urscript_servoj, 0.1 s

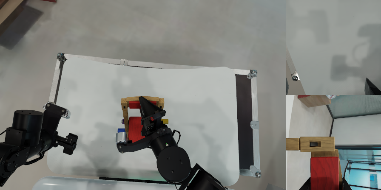R joints 55 82 43 23 25 -76, 313 9 267, 83 48 -29, 32 2 95, 33. L joints -7 67 37 -43 1 8, 226 271 120, 24 -7 -97, -26 -97 0, 87. Camera 226 3 759, 22 1 -98, 7 -100 0
servoj([0.9571, 1.4379, 0.7576, 0.4042, 0.4312, -1.3287]) # right
rq_move(160) # right
servoj([-0.1202, 1.1658, 0.6473, -0.7457, 0.0102, 0.1426]) # left
rq_move(1) # left

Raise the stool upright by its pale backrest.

servoj([0.9748, 1.4354, 0.7209, 0.4555, 0.4639, -1.3513]) # right
rq_move(255) # right
rq_move(0) # left
